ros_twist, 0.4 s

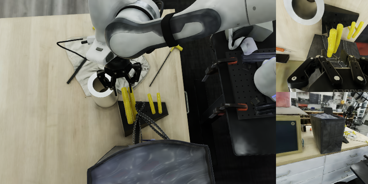R 621 52 251, -4 50 -86, -100 -9 0, 45. Camera 600 324 1131, -3 -28 -96, -99 11 0

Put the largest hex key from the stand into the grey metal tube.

twist: {linear: {x: -0.007, y: 0.065, z: -0.083}, angular: {x: 0.00, y: 0.00, z: 0.02}}
gripper: {position: 0.045}
